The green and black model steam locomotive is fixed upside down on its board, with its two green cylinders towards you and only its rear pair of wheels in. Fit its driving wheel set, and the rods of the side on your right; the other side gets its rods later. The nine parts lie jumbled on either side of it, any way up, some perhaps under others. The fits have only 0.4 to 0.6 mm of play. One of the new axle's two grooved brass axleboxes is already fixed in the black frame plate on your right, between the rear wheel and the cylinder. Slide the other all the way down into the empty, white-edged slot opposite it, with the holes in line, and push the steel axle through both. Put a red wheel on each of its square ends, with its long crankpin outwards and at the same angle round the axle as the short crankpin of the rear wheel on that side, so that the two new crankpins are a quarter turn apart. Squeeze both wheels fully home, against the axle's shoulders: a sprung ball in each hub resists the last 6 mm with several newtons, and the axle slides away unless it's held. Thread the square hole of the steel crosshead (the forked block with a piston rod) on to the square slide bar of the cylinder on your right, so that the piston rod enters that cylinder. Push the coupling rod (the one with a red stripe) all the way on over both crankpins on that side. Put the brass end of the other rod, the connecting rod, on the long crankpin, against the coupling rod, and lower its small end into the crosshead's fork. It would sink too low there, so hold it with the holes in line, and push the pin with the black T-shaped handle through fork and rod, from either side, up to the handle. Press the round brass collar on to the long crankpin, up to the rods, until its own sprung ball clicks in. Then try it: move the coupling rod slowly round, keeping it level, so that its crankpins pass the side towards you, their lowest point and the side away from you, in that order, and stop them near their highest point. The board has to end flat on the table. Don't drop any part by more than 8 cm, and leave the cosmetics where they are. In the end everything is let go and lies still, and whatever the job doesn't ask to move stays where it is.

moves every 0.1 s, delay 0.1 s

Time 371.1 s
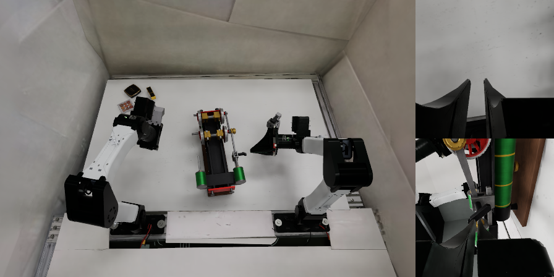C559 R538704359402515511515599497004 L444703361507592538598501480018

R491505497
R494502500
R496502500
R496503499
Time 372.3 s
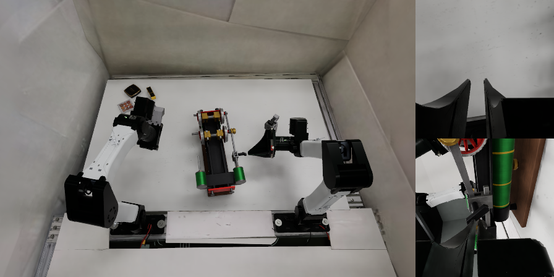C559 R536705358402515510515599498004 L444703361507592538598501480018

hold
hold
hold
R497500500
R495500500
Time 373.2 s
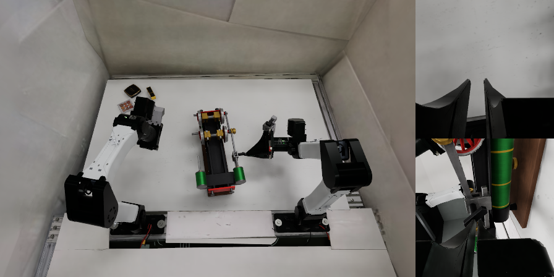C559 R534706357402516509515599497004 L444703361507592538598501480018

R496499502
R496499502
R496499501
R496499501
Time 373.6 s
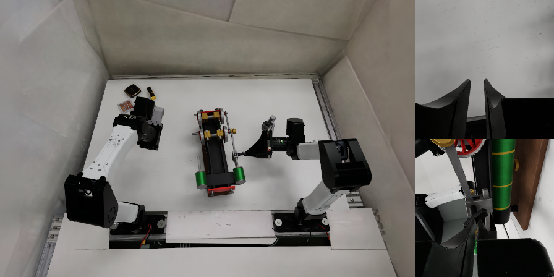C559 R533706357402515509515599497004 L444703361507592538598501480018

R495500500
R494500500
R495501500
R500500500
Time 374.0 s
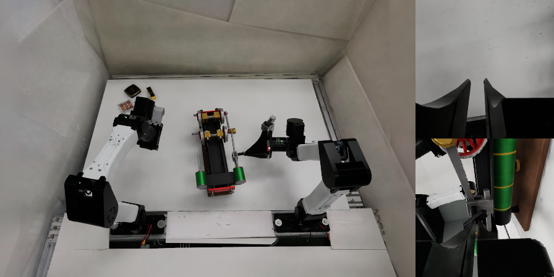C559 R532706357402515510515599497004 L444703361507592538598501480018

R500500500500500500500
R501500500
R502500500
hold
R510500501
R519500502
R524497508500500500540
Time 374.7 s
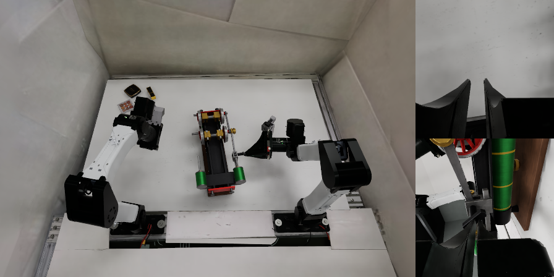C559 R533706357402516510515599496004 L444703361507592538598501480018

R526492513501499501540
R521488517501498502535
R515487515500497503508
R511486513499498504505
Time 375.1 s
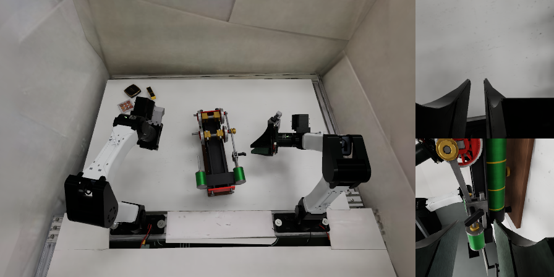C559 R540706364402518511518598497049 L444703361507592538598501480018

R507487507499498504500
R507486508499499504500
R507486509500499504500
R507485511501499505500
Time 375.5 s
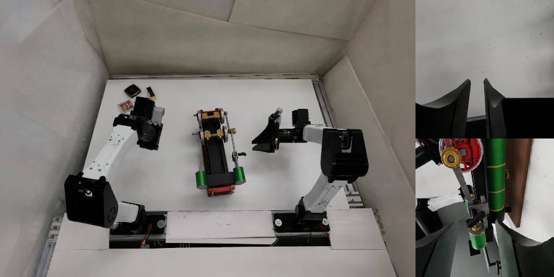C559 R541705367402519510519598496049 L444703361507592538598501480018

R507485511501500505500
R507485509501500505500
R507485509501500505500
R507484511501500505500
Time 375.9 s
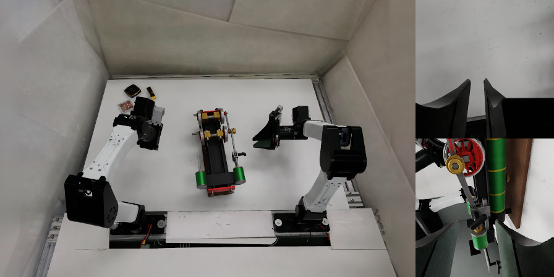C559 R542704370402519510519598496049 L444703361507592538598501480018

R506485509501499505500
R505486506501499505500
R505487503501500505500
R504488500501500505500
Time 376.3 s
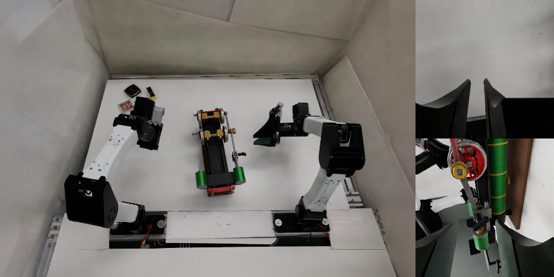C559 R542704372402519509519598496049 L444703361507592538598501480018

R504488501501500505500
R504488501501500505500
R504489501501500504500
R503491501
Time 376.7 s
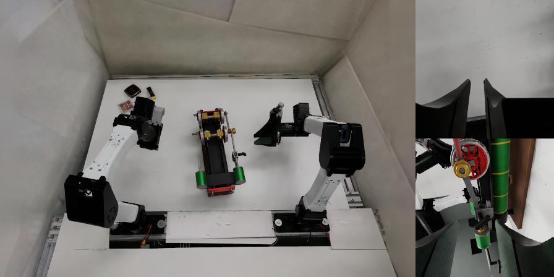C559 R543702372402517509517599496049 L444703361507592538598501480018

R501494501
R500497500
hold
hold
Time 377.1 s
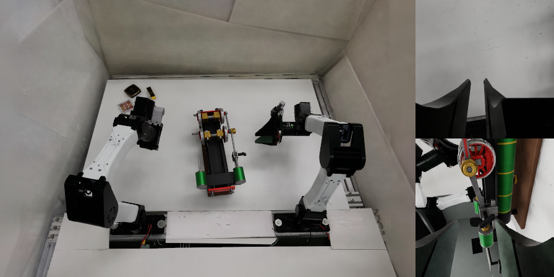C559 R543701372401514509514599496049 L444703361507592538598501480018

hold
hold
hold
hold
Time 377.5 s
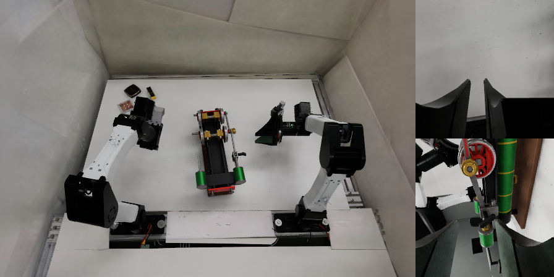C559 R543701372401514509514599496049 L444703361507592538598501480018

hold
hold
hold
hold
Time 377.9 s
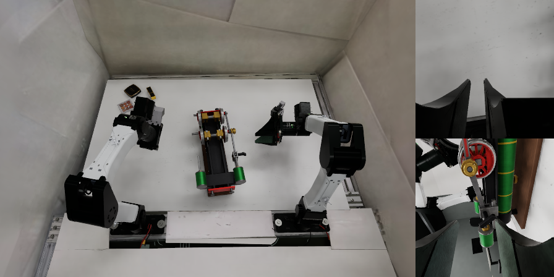C559 R543701372401514509514599496049 L444703361507592538598501480018

hold
hold
hold
hold
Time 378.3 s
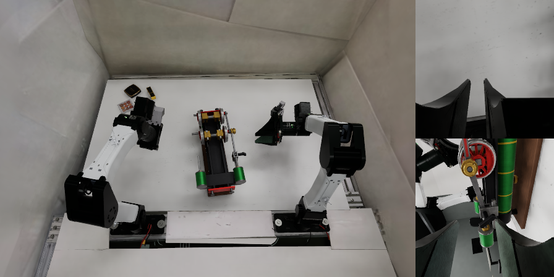C559 R543701372401514509514599496049 L444703361507592538598501480018

done
